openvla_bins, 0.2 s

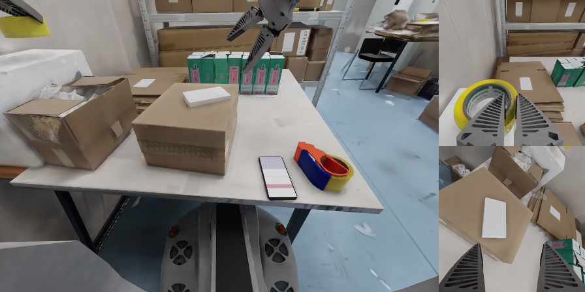R 54 -273 521, -56 44 70, -31 -90 31, 119. L -563 -389 536, 8 -10 99, 100 6 -8, 22. Base. Camera 1162, -2 -78 -63

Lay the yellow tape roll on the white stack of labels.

128 128 128 128 128 128 254 159 126 139 128 136 140 0 128 128 128
